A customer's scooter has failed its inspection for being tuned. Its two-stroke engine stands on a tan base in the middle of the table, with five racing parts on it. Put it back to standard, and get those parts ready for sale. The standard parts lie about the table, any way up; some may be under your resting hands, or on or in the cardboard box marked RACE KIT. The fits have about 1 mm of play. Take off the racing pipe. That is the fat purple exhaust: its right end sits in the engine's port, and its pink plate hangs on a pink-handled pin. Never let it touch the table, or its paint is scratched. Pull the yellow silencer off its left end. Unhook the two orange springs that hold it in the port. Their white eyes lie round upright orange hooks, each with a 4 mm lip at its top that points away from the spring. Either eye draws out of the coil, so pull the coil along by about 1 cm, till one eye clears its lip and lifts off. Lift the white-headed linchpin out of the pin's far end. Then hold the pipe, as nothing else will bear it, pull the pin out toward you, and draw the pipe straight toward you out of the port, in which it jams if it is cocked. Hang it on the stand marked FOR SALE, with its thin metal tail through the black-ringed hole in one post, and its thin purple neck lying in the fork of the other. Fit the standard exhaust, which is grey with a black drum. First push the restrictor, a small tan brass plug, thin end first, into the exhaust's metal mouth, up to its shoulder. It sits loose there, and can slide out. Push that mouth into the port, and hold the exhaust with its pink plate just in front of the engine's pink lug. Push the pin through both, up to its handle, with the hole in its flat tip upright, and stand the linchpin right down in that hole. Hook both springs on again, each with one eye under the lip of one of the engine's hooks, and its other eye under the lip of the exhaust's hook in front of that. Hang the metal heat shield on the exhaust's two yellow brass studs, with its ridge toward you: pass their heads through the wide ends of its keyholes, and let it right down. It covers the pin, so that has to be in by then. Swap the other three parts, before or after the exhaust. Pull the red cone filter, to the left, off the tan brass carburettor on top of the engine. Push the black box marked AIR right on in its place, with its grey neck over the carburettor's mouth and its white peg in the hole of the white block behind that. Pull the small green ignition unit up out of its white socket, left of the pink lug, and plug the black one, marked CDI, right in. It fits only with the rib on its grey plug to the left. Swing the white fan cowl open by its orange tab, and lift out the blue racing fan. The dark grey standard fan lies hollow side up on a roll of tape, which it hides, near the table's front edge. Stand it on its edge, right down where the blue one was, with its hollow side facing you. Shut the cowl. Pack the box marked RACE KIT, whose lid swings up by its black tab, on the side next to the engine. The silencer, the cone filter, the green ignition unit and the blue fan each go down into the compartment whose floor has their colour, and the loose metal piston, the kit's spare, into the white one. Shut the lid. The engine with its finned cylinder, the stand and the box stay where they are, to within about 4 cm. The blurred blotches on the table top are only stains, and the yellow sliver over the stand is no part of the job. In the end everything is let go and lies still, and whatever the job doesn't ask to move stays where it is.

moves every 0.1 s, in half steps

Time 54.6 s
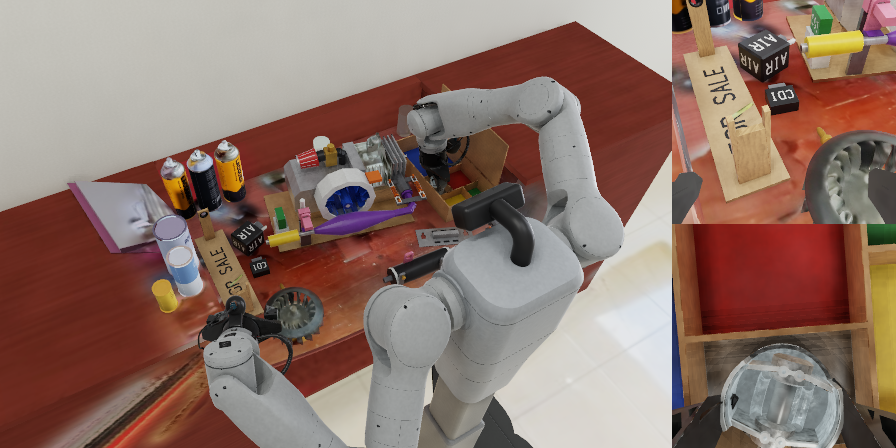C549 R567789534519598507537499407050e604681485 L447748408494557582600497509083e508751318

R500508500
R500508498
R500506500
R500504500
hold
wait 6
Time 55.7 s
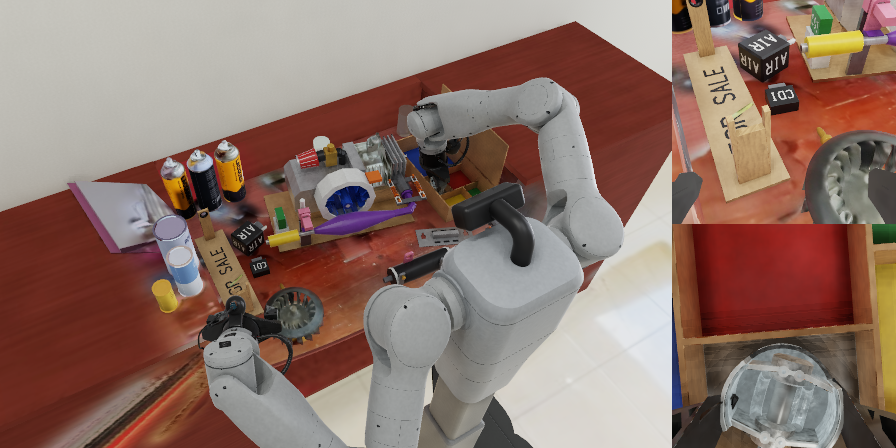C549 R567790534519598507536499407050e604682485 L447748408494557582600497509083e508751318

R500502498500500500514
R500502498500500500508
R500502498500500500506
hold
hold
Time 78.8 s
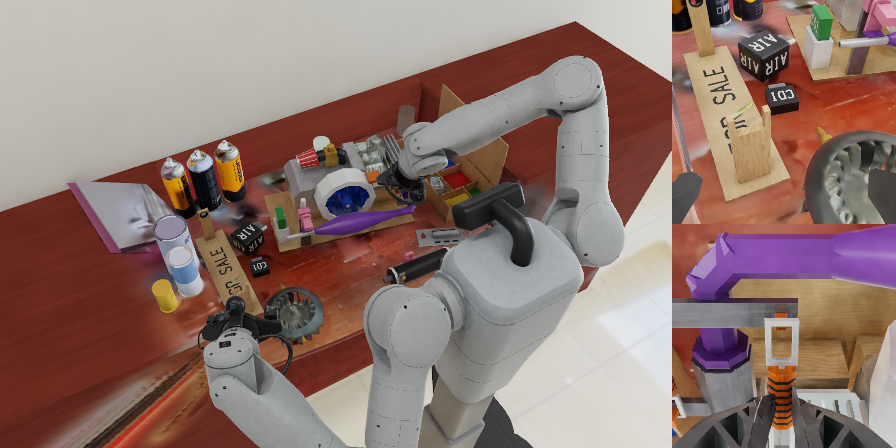C549 R534763506487589544404500473012e610663476 L447748408494557582600497509083e508751318

R500476502
R498490502
hold
hold
R499520444496492494490e484498499
R510560336487480481490e450500499
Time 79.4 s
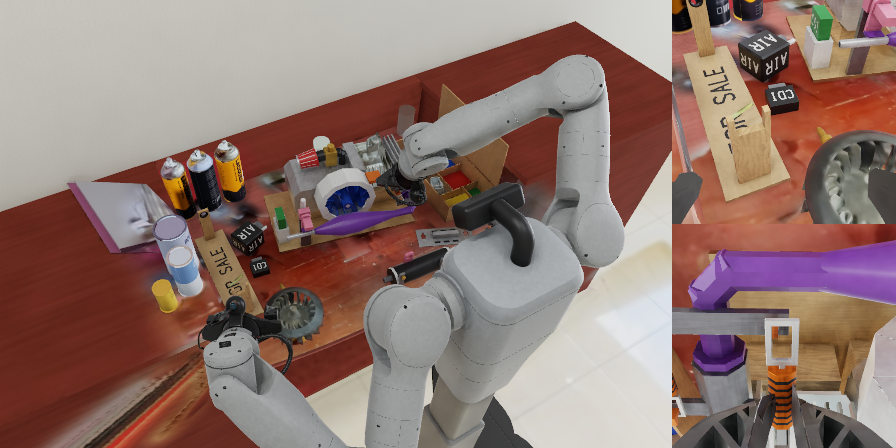C549 R534763498489590542405502470012e609662475 L447748408494557582600497509083e508751318

R522572307483474477490e440502498
R519540393491484485490e466502500
R507508476
hold
hold
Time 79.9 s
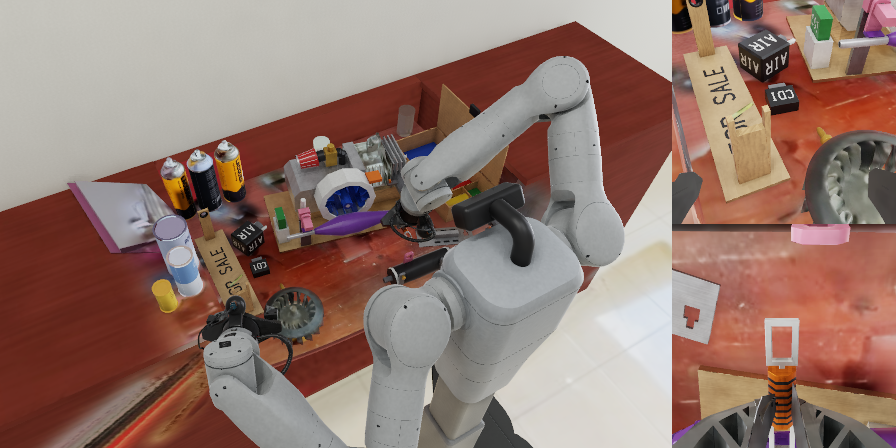C549 R536770479493593536408508461012e602663476 L447748408494557582600497509083e508751318

hold
R496524498496504504490e495516512
R488574493486514507490e482554533
R489616489478522507490e471586546
R497604490482520503490e476578539
R502552494492510500490e489540517
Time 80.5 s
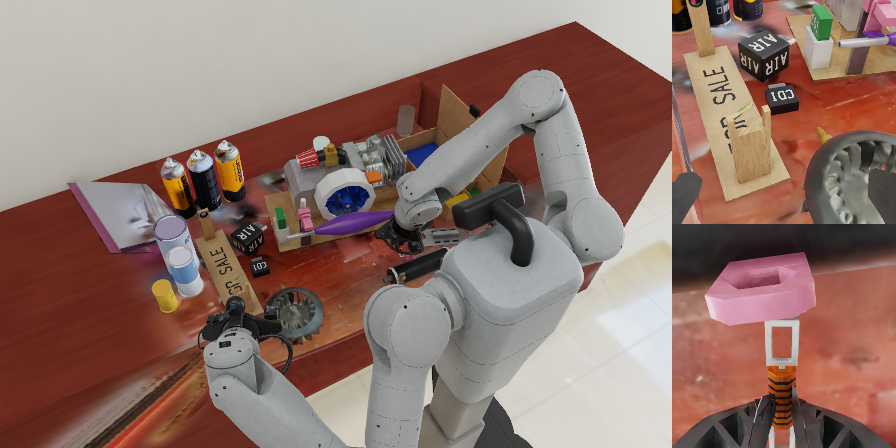C549 R534787477492596526404500472012e598675482 L447748408494557582600497509083e508751318

R500512498
hold
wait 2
R500512500
R500524500
R502522500
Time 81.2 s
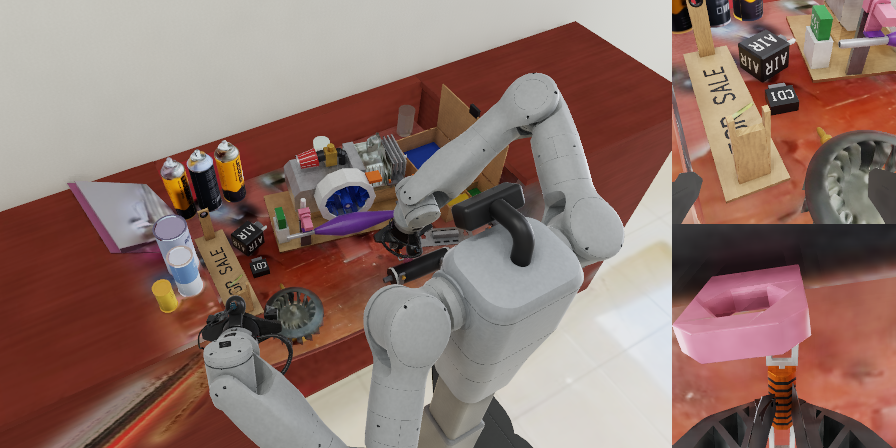C549 R534791477492596526404500473012e596678483 L447748408494557582600497509083e508751318

R504520500
R502522502
R502518500
R502510500
R502504500500498500514
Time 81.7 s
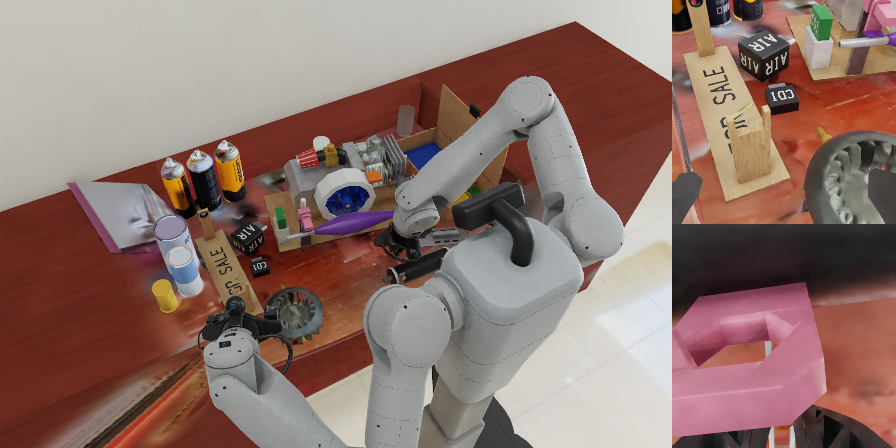C549 R534794477492596526404500473012e595680483 L447748408494557582600497509083e508751318

R502502502500500500514
R502502500500500500511
hold
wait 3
R502470500
R502438500
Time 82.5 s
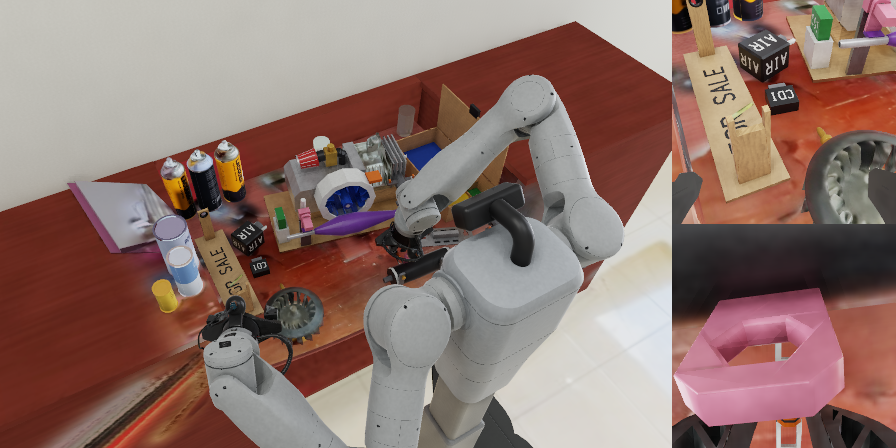C549 R535791476493596525404500473024e597678483 L447748408494557582600497509083e508751318

R497430510
R499444514
R510434531498500500500
R517414547
R518402559500502502500
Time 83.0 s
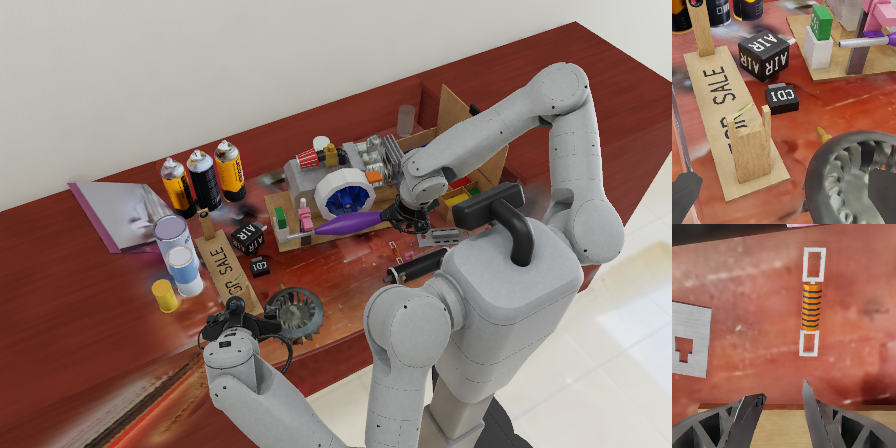C549 R537776482494597524404501472024e607670480 L447748408494557582600497509083e508751318

R518402557
R518404557498500502500
R519404555
R510440537
R499476514
